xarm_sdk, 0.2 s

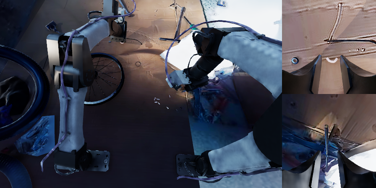R 319 -203 66, -8 18 -98, 90 44 1, 32. L 622 147 19, 67 -9 -74, -13 -99 0, 35. Camera 59 0 559, 39 3 -92, 4 -100 -1
right.set_servo_cartesian([319.3, -203.0, 65.9, 179.5, -11.1, 116.0])
right.set_gripper_position(317)
left.set_servo_cartesian([621.7, 146.7, 19.4, 179.9, -42.3, -7.6])
left.set_gripper_position(344)

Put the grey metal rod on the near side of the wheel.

right.set_servo_cartesian([314.8, -203.1, 65.7, 180.6, -11.3, 115.9])
right.set_gripper_position(316)
left.set_servo_cartesian([620.5, 145.4, 20.6, 180.0, -42.3, -7.7])
left.set_gripper_position(347)
